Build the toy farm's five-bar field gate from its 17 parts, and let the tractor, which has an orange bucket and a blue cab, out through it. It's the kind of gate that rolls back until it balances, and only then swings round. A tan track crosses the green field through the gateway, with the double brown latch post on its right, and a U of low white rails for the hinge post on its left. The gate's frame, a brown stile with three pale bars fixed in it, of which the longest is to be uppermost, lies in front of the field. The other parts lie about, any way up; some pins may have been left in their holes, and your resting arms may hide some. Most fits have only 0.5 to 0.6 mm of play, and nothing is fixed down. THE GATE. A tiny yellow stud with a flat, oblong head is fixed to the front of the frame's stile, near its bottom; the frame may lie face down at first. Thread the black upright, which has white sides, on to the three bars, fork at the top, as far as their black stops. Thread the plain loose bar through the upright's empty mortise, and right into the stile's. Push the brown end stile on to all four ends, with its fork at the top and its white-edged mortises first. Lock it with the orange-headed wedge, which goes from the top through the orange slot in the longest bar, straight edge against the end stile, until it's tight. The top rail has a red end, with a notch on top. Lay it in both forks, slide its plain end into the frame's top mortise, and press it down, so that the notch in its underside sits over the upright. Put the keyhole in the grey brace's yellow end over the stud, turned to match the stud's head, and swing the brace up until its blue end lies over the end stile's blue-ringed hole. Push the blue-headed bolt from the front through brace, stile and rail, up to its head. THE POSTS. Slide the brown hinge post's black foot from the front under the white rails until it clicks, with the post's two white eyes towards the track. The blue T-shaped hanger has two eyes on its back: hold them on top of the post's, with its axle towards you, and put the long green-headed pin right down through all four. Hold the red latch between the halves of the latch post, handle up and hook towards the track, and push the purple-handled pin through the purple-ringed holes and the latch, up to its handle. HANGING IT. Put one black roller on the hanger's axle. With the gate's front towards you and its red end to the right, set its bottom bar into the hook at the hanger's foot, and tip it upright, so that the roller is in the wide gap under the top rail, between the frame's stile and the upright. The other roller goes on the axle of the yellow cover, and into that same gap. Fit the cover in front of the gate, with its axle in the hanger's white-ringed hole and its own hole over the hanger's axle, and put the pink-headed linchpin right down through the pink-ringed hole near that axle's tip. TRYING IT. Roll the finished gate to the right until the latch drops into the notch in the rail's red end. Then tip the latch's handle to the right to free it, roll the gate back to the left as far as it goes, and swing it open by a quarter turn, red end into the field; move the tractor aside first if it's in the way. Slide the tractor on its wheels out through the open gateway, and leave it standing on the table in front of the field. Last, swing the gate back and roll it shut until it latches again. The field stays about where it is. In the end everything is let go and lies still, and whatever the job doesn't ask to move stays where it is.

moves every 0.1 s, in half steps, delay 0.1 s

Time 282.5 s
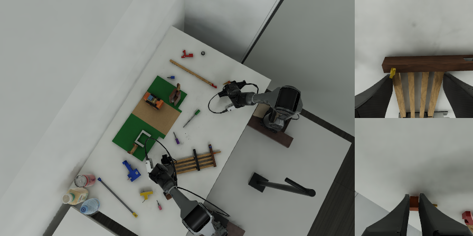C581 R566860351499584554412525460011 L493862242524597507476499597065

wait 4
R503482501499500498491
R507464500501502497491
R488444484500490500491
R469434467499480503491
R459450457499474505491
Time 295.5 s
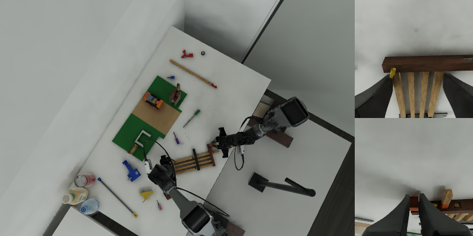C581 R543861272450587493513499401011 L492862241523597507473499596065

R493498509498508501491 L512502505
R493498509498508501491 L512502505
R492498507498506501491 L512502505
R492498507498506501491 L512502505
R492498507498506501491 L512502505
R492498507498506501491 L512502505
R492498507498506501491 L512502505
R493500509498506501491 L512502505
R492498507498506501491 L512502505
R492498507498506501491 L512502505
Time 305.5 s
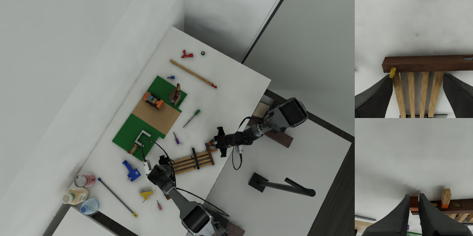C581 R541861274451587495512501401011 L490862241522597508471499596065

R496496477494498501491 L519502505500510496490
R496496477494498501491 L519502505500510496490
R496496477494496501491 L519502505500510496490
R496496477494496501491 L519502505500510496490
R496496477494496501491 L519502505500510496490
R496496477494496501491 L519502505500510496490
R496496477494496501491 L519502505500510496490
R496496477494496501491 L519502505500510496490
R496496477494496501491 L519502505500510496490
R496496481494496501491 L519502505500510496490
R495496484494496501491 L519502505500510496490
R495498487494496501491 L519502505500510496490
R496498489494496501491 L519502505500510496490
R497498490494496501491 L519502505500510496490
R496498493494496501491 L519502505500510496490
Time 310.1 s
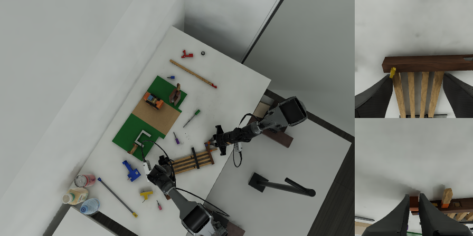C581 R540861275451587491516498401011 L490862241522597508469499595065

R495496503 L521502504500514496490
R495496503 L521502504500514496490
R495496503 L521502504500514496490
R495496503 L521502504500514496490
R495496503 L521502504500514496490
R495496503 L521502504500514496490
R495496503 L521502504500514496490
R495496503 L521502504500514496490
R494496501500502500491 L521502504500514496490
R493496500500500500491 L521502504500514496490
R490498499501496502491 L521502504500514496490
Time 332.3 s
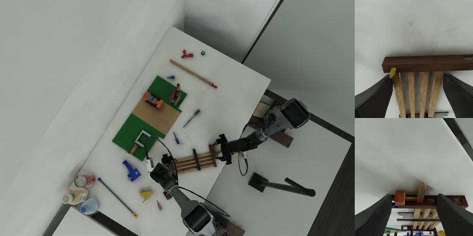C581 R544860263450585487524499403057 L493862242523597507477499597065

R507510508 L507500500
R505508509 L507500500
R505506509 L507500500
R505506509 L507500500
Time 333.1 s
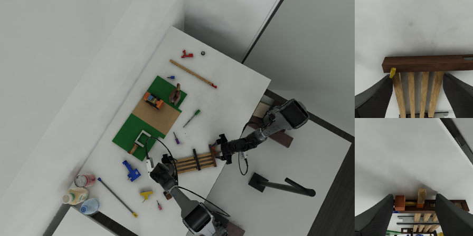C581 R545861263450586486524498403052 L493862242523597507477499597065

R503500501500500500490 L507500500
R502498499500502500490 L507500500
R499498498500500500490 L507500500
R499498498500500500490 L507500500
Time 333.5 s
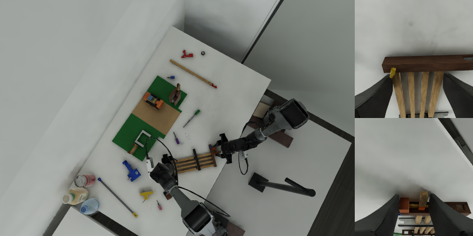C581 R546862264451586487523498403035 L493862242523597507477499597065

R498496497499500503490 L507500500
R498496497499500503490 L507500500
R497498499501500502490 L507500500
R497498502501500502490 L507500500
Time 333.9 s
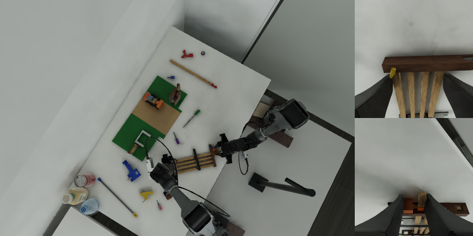C581 R546862264451586487523498403026 L493862242523597507477499597065

R497498502500500500495 L507500500
R497498499500500500495 L507500500
R497498499500500500495 L507500500
R497498499500500500505 L507500500
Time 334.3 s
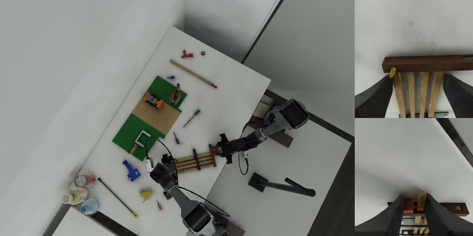C581 R546862264451586487523498403025 L493862242523597507477499597065

L507500500
L507500500
L507500500
L507500500
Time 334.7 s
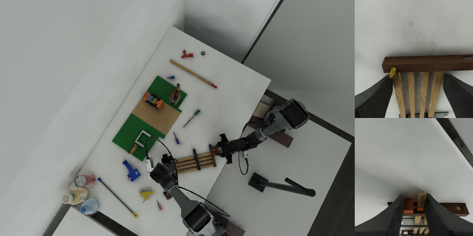C581 R546862264451586487524498403025 L493862242523597507477499597065

L507500500
L507500500
L507500500
L507500500
L507500500
L507500500
L507500500
R499498498500500500532 L507500500
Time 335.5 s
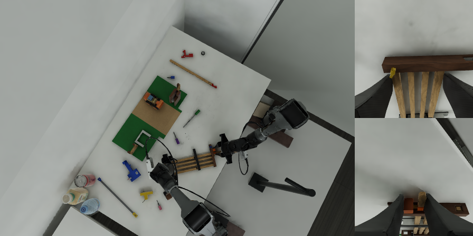C581 R546862264452586487524498403025 L493862242523597507477499597065

R500498500500500500532 L507500500
R503502501500500500519 L507500500
R506504506 L507500500
R506504506 L507500500
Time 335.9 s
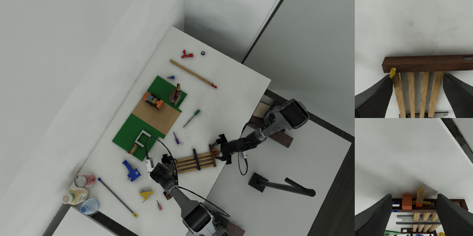C581 R545861263451586486524498403056 L493862242523597507477499597065

R508506505 L507500500
R506504503 L507500500
R505500504 L507500500
R503494505503500501500 L507500500
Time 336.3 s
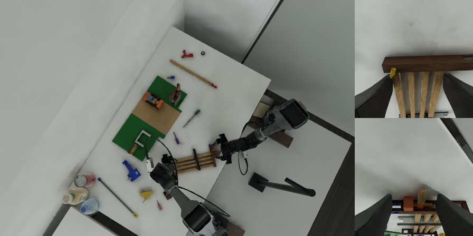C581 R545861264451586487524498403056 L493862242523597507477499597065

R502486503 L507500500
R502482503 L507500500
R501478502 L507500500
R498476497 L507500500
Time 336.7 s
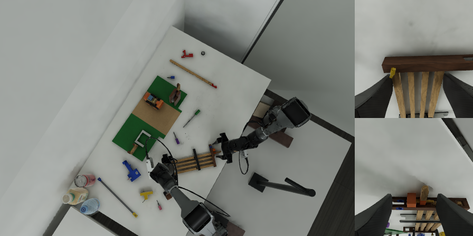C581 R546859265451586488523499403056 L493862242523597507477499597065

R496476493 L507500500
R498480492 L507500500
R498486492 L507500500
R497490490 L507500500
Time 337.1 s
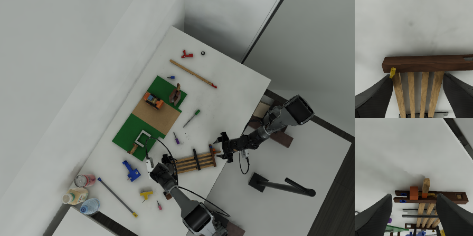C581 R546856266451586489522500403056 L493862242523597507477499597065

R496494489 L507500500
R495494487 L507500500
R495494487 L507500500
R496494489 L507500500
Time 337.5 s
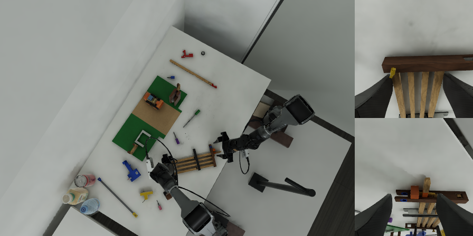C581 R546856266451586489522501403056 L493862242523597507477499597065

R497496490 L507500500
R499498494 L507500500
R498500497 L507500500
L507500500
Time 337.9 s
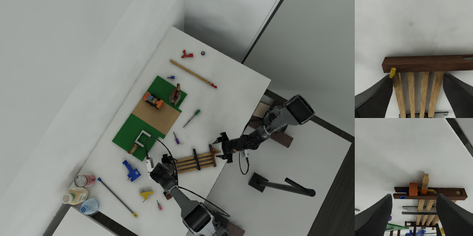C581 R545855265450586489522500403056 L493862242523597507477499597065

L507500500
L507500500
L507500500
R493496504497506502480 L507500500
R487490510495512503480 L507500500
R479486519490524506491 L507500500
R469482530488534507500 L507500500
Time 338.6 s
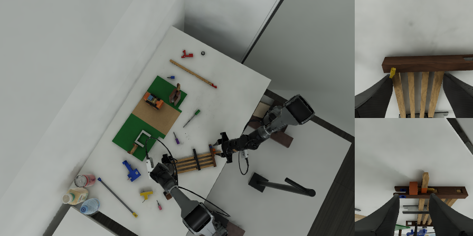C581 R545855265450586489521499402037 L493862242523597507477499597065

R462480538485544506500 L507500500
R459480545485548506500 L507500500
R461482548486552504500 L507500500
R463486552485552502500 L507500500
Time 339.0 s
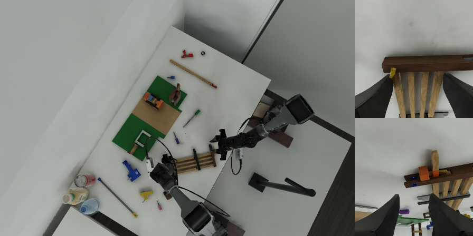C581 R539852270445583493497490401037 L493862242523597507477499597065

R466490553487552501500 L507500500
R470492555487552501500 L507500500
R471492557485552502500 L507500500
R472492556485552502500 L507500500
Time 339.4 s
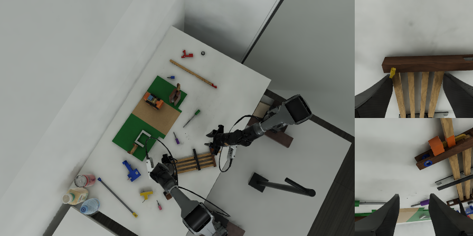C581 R533850278443582502471482406037 L493862242523597507477499597065

R475494556485552502500 L507500500
R475494556485552502500 L507500500
R478494557485552502500 L507500500
R479492559485552502500 L507500500
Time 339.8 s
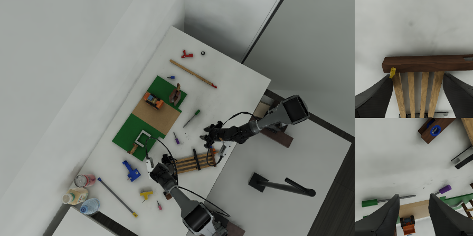C581 R529849286444582511447475419037 L493862242523597507477499597065

R483494559485552502500 L507500500
R483494559485552502500 L507500500
R485494557484552505500 L507500500
R488494558484552505500 L507500500
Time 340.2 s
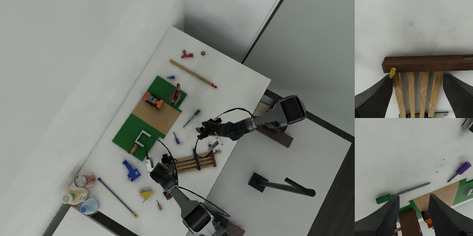C581 R526848294447582519428468438037 L493862242523597507477499597065

R490494557484552505500 L507500500
R491494556484552505500 L507500500
R492494558484552505500 L507500500
R494494557484552505500 L507500500
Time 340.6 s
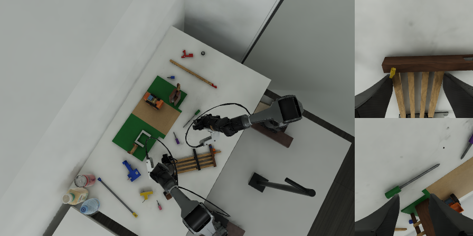C581 R524848303451583526415462463037 L493862242523597507477499597065

R496494556484552505500 L507500500
R497494555484552505500 L507500500
R500494556485552506500 L507500500
R500494556485550506500 L507500500
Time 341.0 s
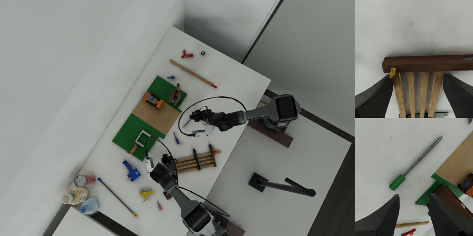C581 R523847311458585532409459491037 L493862242523597507477499597065

R502494555485550506500 L507500500
R502494555485550506500 L507500500
R503494552485552506500 L507500500
R504494551485552506500 L507500500
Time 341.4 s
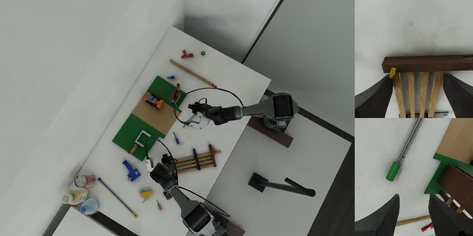C581 R523847319465587536412457519037 L493862242523597507477499597065

R506494550483552507500 L507500500
R508494549483552507500 L507500500
R508494549483552507500 L507500500
R510494548485552506500 L507500500
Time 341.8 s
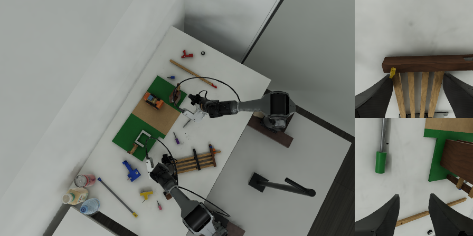C581 R524848325472589537420457542037 L493862242523597507477499597065

R509494546486550508500 L507500500
R510492545486550508500 L507500500
R510492545484552509500 L507500500
R512492544483552507500 L507500500
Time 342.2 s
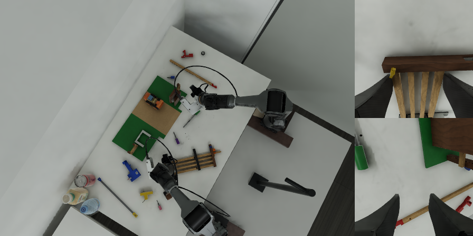C581 R525848332481591536438460568037 L493862242523597507477499597065

R511494542483552507500 L507500500
R513494541483550507500 L507500500
R512492540484552509500 L507500500
R512492540484552509500 L507500500
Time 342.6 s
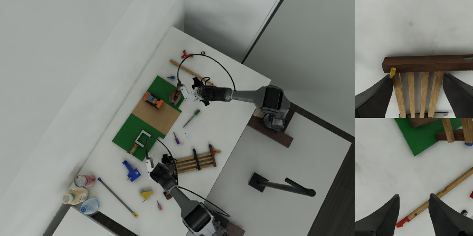C581 R526849338488594532460466585037 L493862242523597507477499597065

R512490537483552507500 L507500500
R512490537483552507500 L507500500
R512490537483550507500 L507500500
R511490535483550507500 L507500500
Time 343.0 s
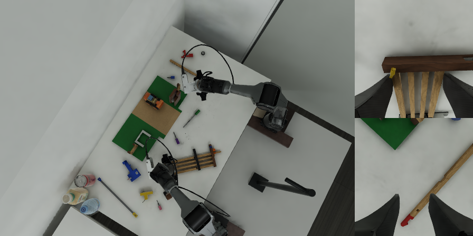C581 R527849344494596527486473595037 L493862242523597507477499597065

R513490534483552507500 L507500500
R512490532482552508500 L507500500
R512490532481552507500 L507500500
R512488532481550507500 L507500500
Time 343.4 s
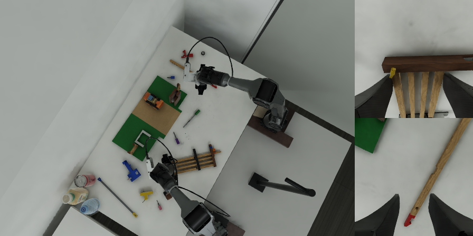C581 R529850349498598519512482598037 L493862242523597507477499597065

R513488530481550507500 L507500500
R512486528480550505500 L507500500
R510488524479546503500 L507500500
R510490522479542501500 L507500500
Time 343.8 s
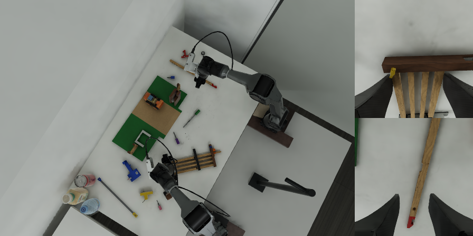C581 R529850354500600509537491592037 L493862242523597507477499597065

R507494512485530502500 L507500500
R505498504492518502500 L507500500
R502500499498510504500 L507500500
R501500497498506504500 L507500500
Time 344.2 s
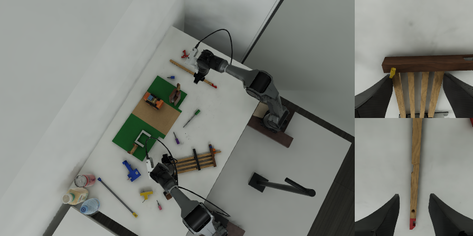C581 R530852357502600502550497587037 L493862242523597507477499597065

R501500497499506505500 L507500500
R499502498499506505500 L507500500
R500498500500506504500 L507500500
R502492499500504504500 L507500500
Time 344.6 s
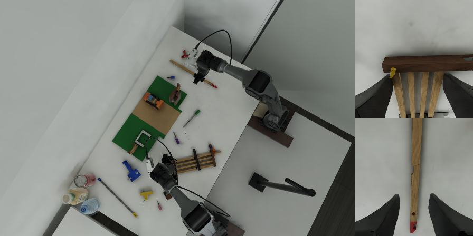C581 R530854357502600502550497587037 L493862242523597507477499597065

R503488498500504504500 L507500500
R503488498500504504500 L507500500
R502486499500504504500 L507500500
R502484499500506504500 L507500500
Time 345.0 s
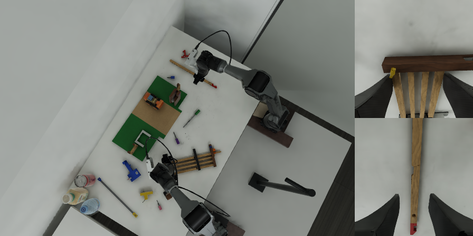C581 R530855357503600502550497586037 L493862242523597507477499597065

R502484499500504504500 L507500500
R500486500 L507500500
R500492500 L507500500
L507500500
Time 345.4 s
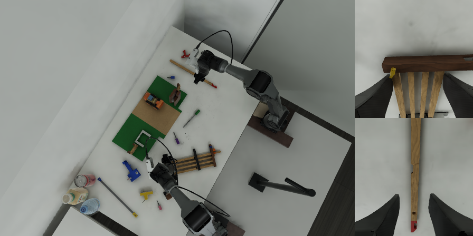C581 R530854357501600502551498586037 L493862242523597507477499597065

L507500500
L507500500
L507500500
R497512502 L507500500
R495524503499496498500 L507500500
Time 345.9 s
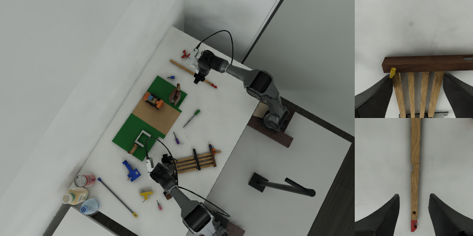C581 R530853357501600502552498586037 L493862242523597507477499597065

R497524502 L507500500
R498530501 L507500500
R498530501 L507500500
R498530501 L507500500
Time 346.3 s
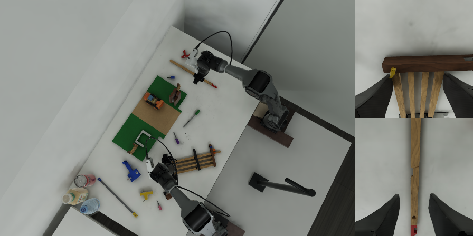C581 R530856357501600502552498586037 L493862242523597507477499597065

R500528500 L507500500
R499526498 L507500500
R501526497 L507500500
R501526497 L507500500
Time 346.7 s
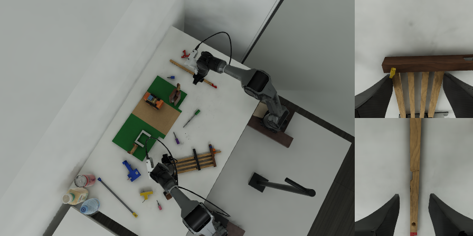C581 R529859357501600502552498586037 L493862242523597507477499597065

R501524497 L507500500
R501520497 L507500500
R501514497 L507500500
R501512497 L507500500
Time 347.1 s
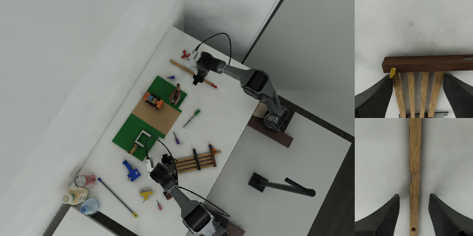C581 R529861357501600502552498586037 L493862242523597507477499597065

R501510497 L507500500
R501510497497496499464 L507500500
R500510496497496499464 L507500500
R501508497499498498479 L507500500
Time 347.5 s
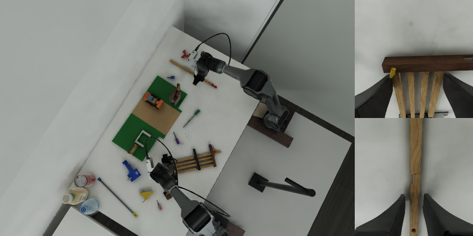C581 R529861357500600502551498586012 L493862242523597507477499597065

R501506497 L507500500
R500506496 L507500500
R500506496 L507500500
R500506496 L507500500
R501506497 L507500500
R502504499 L507500500
R502504499 L507500500
R502504499 L507500500
R502504499 L507500500
R502504499 L507500500
L507500500
L507500500
L507500500
L507500500
L507500500
L507500500
L507500500
R504490500499500498536 L507500500
R509478499499502498536 L507500500
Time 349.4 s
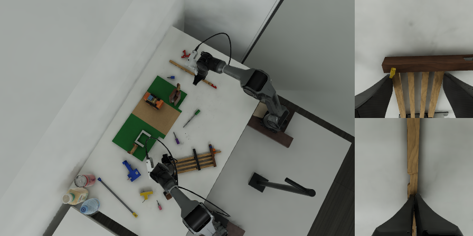C581 R529862358500600502551499586000 L493862242523597507477499597065

R509466499500502496526 L507500500
R506448503502502499506 L507500500
R501436506 L507500500
R501432509505500504500 L507500500
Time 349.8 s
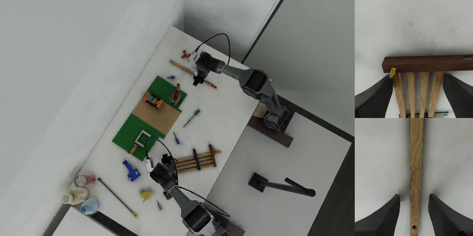C581 R530861356504600499551499586036 L493862242523597507477499597065

R499438510506500506500 L507500500
R499450510506500506500 L507500500
R499458510506500506500 L507500500
R499460510506500506500 L507500500
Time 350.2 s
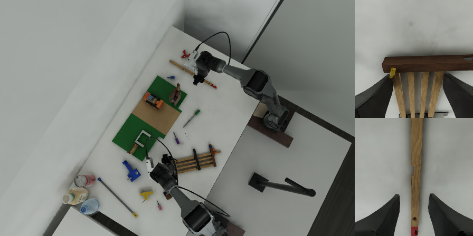C581 R530858356504600499551499586036 L493862242523597507477499597065

R499460510506500506500 L507500500
R499462510506500503500 L507500500
R501470509505500504500 L507500500
R501482509 L507500500
